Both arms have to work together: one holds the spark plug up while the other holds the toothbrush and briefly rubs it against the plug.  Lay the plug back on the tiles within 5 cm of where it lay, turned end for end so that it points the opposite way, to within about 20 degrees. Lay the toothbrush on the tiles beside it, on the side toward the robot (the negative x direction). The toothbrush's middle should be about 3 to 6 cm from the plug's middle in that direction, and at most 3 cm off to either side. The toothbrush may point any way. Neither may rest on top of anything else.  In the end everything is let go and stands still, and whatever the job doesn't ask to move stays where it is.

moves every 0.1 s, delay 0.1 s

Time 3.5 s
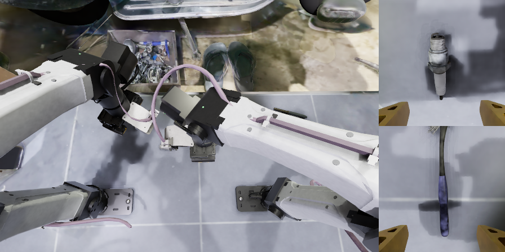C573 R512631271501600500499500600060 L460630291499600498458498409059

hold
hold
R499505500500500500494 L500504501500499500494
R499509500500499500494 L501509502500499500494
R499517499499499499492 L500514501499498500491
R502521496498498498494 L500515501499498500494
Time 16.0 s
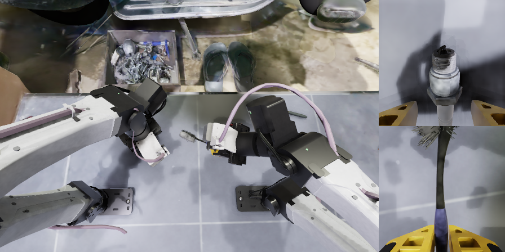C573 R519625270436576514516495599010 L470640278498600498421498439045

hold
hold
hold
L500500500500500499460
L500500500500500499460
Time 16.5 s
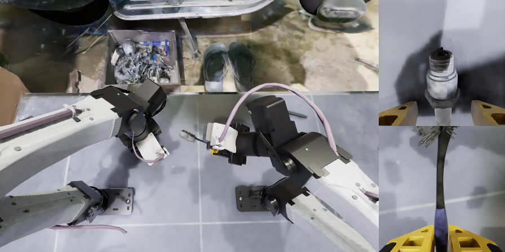C573 R519625270436576514516495599010 L470640277498600498421497439032

L500499500500500499480
L500499500500500500490
L500499500500500500490
L500499500500500499490
R499500499 L499494501497500497490
R499499499498501499491 L499489502494500495490
R496499498496502499491 L499476505489498489490
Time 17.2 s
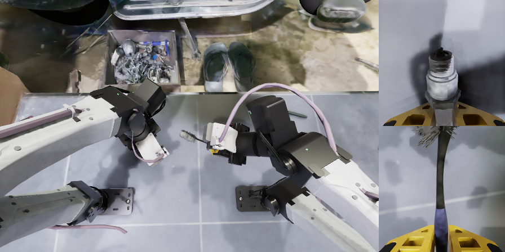C573 R519625270436576514516496599010 L469640277498600496421496438011

R493498498495504499491 L502464512487496482490
R489496500497503500491 L505464511490488478490
R487494504 L508469505493481477490
R485493507 L509473497495475479490
R484492508503501501491 L510471496498470480490
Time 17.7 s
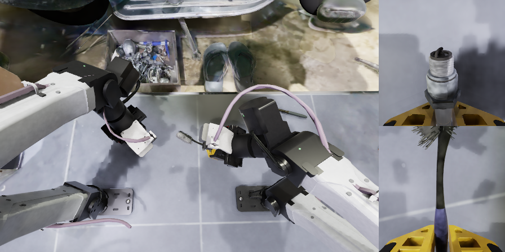C573 R516626268437577509518503598010 L466631277518596481433498426011

R484491510503501502491 L509474491497467482490
R483491510504501502491 L507478487495465483490
R483490510504501502491 L506480487494464483490
R482489510504501502491 L506479488494463483490
R482489511504501502491 L506479489494463483490
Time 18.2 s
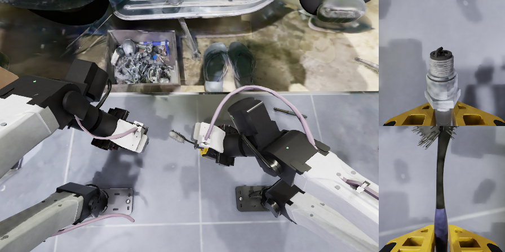C573 R512627268436577509518504598010 L467622274543590493470507405011

R481488511504501502491 L506479490494463483490
R481488511505501502491 L508479490493463483490
R481488511505501502491 L510479490493463483490
R482488511505501502491 L519484492493470486490
R483488510504501503491 L527488492493478489490
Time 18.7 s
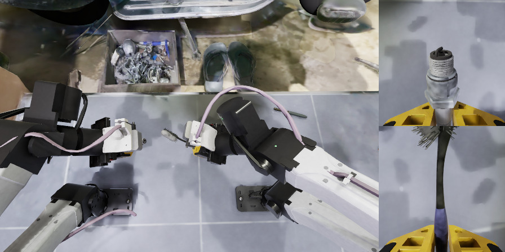C573 R507628270436576509518504598010 L469615269557581514515506401011

R485488510504501503491 L525495492492486492490
R487488509504501502491 L516499495492488496490
R489487509505501502491 L506501499494491499490
R490487509505501502491 L502500500496494500490
R491487509505501502491 L500499501499496500490
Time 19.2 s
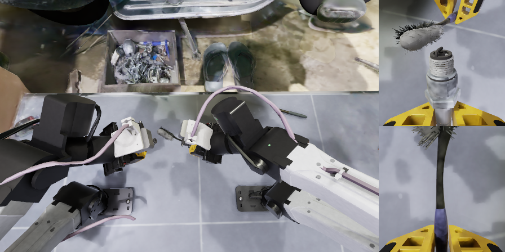C573 R504628270435576509519505598010 L476613267561577517529499404011

R491487508505500502491
R492487508505500502491
R494490507504500502491 L501499501
R497495504
R498497502
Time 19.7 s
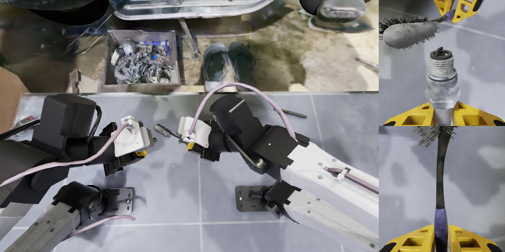C573 R503625272434574512520501598010 L476613267560578518531498405011

R499498501
hold
hold
hold
R499501496
R498502492
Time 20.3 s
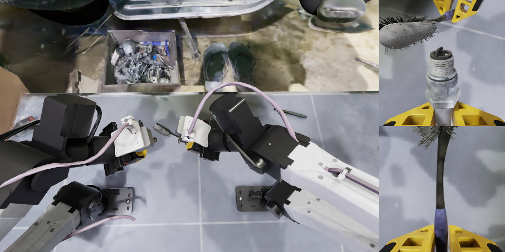C573 R502625272434574513520501598010 L476613267560578519532499405011

R499504489
R503506488
R501503491
R498501493
R494497496
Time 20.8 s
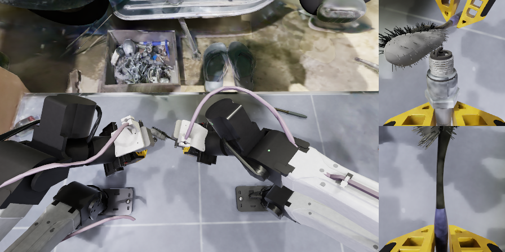C573 R500623270433573513519499598010 L476613267560578519532498405011

R490492498
R497498497
R506507496
R514514494
R518519493
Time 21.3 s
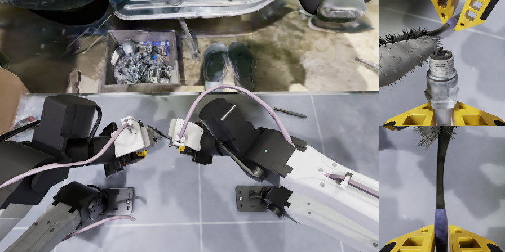C573 R497621270433573514520499598010 L476614267560578519532499405011

R512513493
R502504495
R495496497
R491492499
R497497498
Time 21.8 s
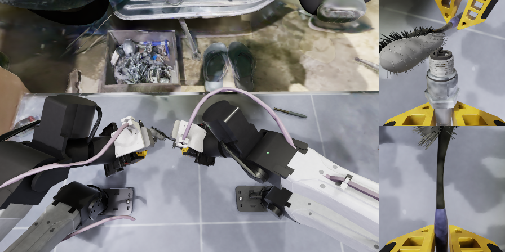C573 R499623270434574514520499598010 L476614267560578519531498405011

R506507496
R513514494
R518519493
R511512493
R502503495
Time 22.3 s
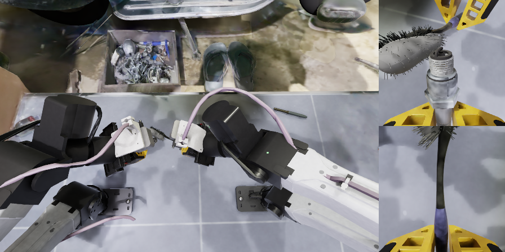C573 R499623270434574514521499598010 L476614267560578519531498405011

R495496497
R491491499
R497498498
R506507496
R513514495
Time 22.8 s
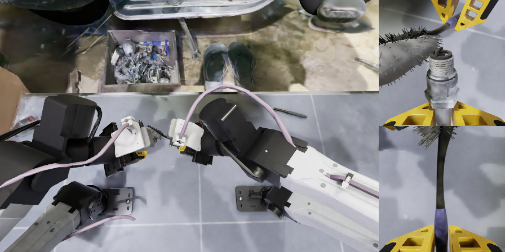C573 R497621270433573514520499598010 L476613267560578519531498405011

R518519493
R516517493
R511512494
R507508495
R507508495
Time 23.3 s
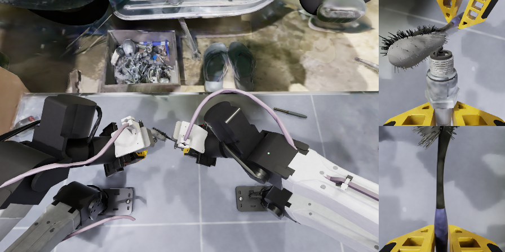C573 R500624269434574514521500598010 L476613267560578519531498405011

R507508495
R507508495
R505506495
R503504496
R501503497
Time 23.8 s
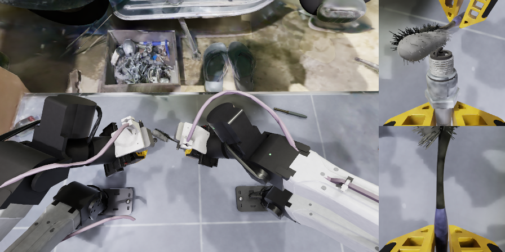C573 R501625269434574514521500598010 L476613267560578519531498405011

R501502497
R500502497
R500502497
R500502497
R500502498
R500501498
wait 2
R505501502
R510501505
R516500504499504497491 L499500503499496501490
R520496504499510495491 L497500506499492502490
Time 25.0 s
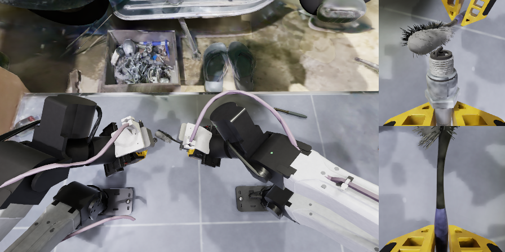C573 R504627268435575511519502598010 L476614267560578519532499405011

R520492505499517493491 L493501513497481505490
R520492507500523492491 L491503518495472507490
R519492509500527490491 L487505523491460509490
R517491509500528490491 L483508527489452510490
R516489512501528491491 L480510530488446510490
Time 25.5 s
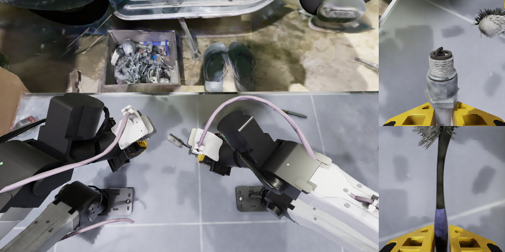C573 R512628263446583514531504595010 L474614273547583531556499417011

R512484515503528494491 L478510530488443509490
R507481517504524497491 L479510527488442508490
R504482517505520498491 L481508525489441506490
R500483517505515500491 L482510519488442504490
R498483516505512501491 L484511516489442503490
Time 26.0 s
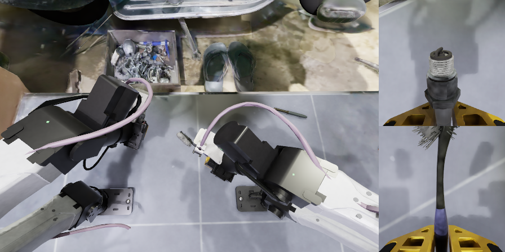C573 R518628262459589520549503587010 L469620284512594532595498469011

R497484515505510502491 L487512512489443500490
R497484514505509502491 L489513510489443498490
R497485514505508502491 L491514505489443496490
R497488511504506502491 L492515503489443495490
R499493507503504501491 L494516500489443493490
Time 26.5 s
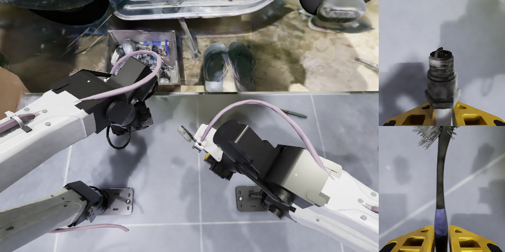C573 R517626264459588525554501584010 L466625288493598517593500537011

R500496504502502500491 L497518499489443491490
R500497502 L498524496489449491490
R499498501 L500529495490454492490
L500529494493468494490
L498528489493479497490
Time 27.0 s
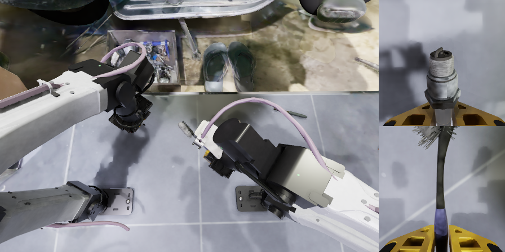C573 R517624266460587528557500582010 L465633291497600504554498584011

L495523485493489499490
L495517486494493501490
L494512487494496501490
L494510488495497501490
L494510488495498502490
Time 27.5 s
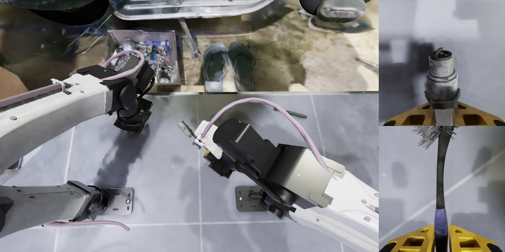C573 R517624266460587528557500582010 L466638290500600502543498590011

L494509488495498502490
L493509488495498502490
L495507491496499501490
L496504494
L498502496
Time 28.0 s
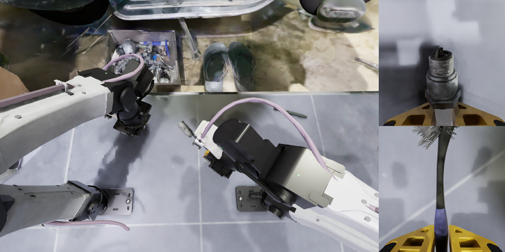C573 R517624266460587528557500582010 L465640288499600499541502591011

L499501498
hold
hold
L500500500500500500540
L500500500500500500540
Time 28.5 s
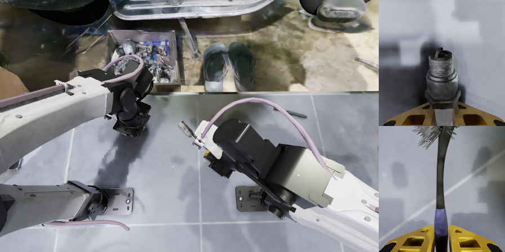C573 R517624266460587528557499582010 L465640288499600498541502591017

L500500500500500500526
hold
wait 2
L500495500
L500490500
R495501500499501499491 L499474502
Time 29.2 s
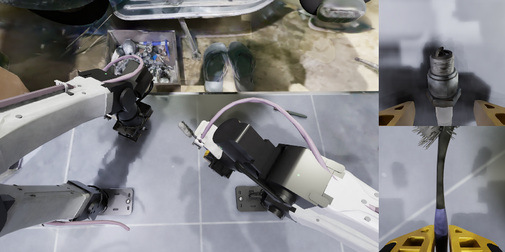C573 R517624266460587528557499582010 L464640287499600497541504591049

R490502501498501498491 L499459507
R475504503496501495491 L483448519506500498508
R463504507495502493491 L466444525508501497508
R450505510494503491491 L450447526508503498508
R445506511493505489491 L444449526507506498505
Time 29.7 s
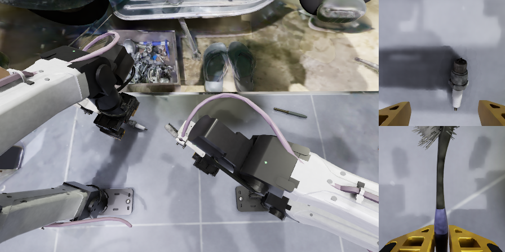C573 R508626266467592521553500585010 L455626288498600491535509593058

R441508511493505488491 L442451526507508499507
R442509510492506487491 L440451526507510500505
R442509509492505487491 L447458522506510500505
R441509510492505488491 L453465520504510501500
R440510509492505488491 L467475515503509501500
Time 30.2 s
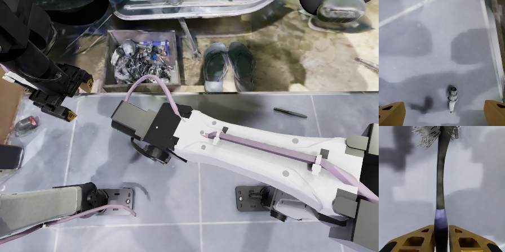C573 R482629271487599509553499585010 L430609296501600495534504594067

R440511508492504488491 L477481512503508501500
R455521505494504492491 L488487508503507501500
R471530502496503496491 L494491507503505502500
R491530499497503497491 L498493505502504502500
R498527498497503498491 L498493505502503502500
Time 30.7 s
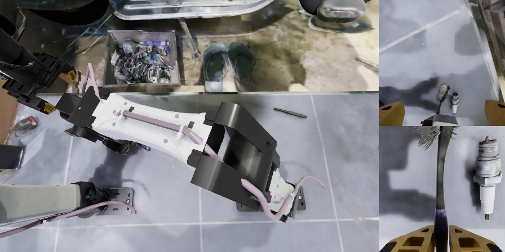C573 R463635275501600502554498584010 L423605299501600496539503592068

R500519497498503499491 L498493505502503502500
R502516497498503499491 L498493505502503502500
R505516496497503498491 L498495504502502501500
R507516495497502497491 L498497502
R508516495497502496491 L499498501
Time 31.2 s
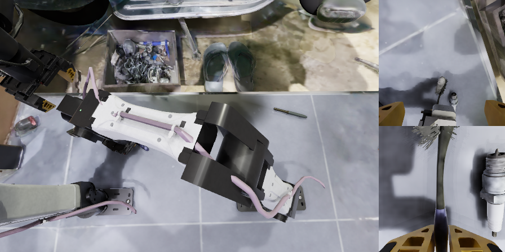C573 R461638276499600503555498584010 L423603300501600498541502591068

R508516495497502496491
R508515495497502497491
R507514495497502497491
R506511497498502497491
R503507498
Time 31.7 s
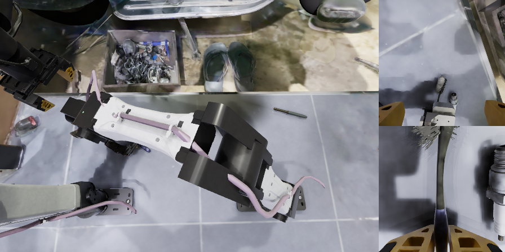C573 R462640275501600501555499583010 L423603300500600498541502591068

R502503499
R502502500
R502502500
R502501500
R502501500
R502501500
R502501500
R502501500
hold
R502501500
R502501500
R502501500500500500520
R502501500500500500520
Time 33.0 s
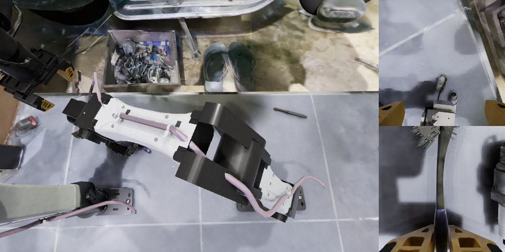C573 R462641274502600500556499583012 L423603300500600498541502591068

R501501499499500500515
R500501497
R499501497
R499501497
R499497497
R499492497
R499480497499499501500
R499467497500499502500
R497455498506499512521
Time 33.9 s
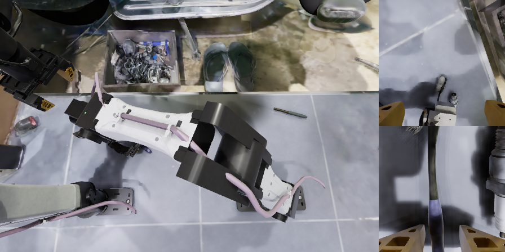C573 R465641274506600499557497582029 L423603300500600498541502591068

R494443498511499521521
R499436496514499525524
R501438496515499524516
R502454499513500518512
R503466501510501512506
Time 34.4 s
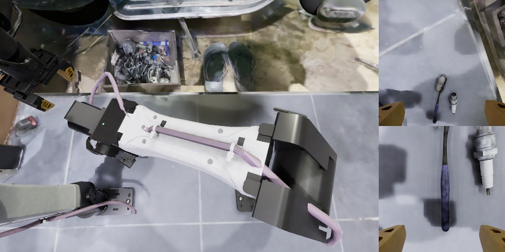C573 R467627270484598509556501583066 L423603300500600498541502591068

R500476504507501507500
R497478505506500506500
R494478505506500506500
R494478505505500506500
R494477505505500506500
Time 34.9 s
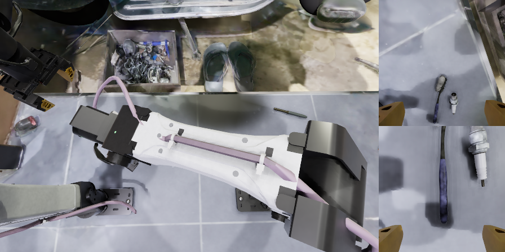C573 R468626270482597513557500582070 L423603300500600498541502591068

R494477505505500506500
R494479504504500506500
R494486503503500504500
R495492502
R496496502
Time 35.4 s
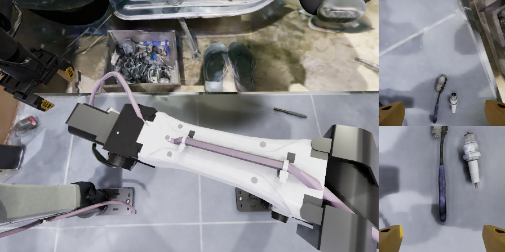C573 R468621271478596516557499582070 L423603300500600498541502591068

R496496502
R497498501
hold
hold
hold
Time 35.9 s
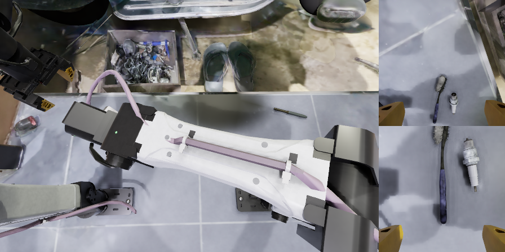C573 R467620271476596517557499582070 L423603300500600498541502591068

hold
hold
hold
hold
hold
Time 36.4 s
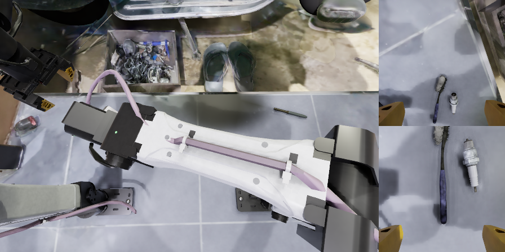C573 R467620271476596517557499582070 L423603300500600498541502591068

hold
hold
hold
hold
hold
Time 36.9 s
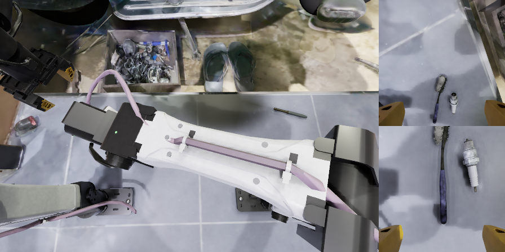C573 R467620271476596517557499582070 L423603300500600498541502591068

done
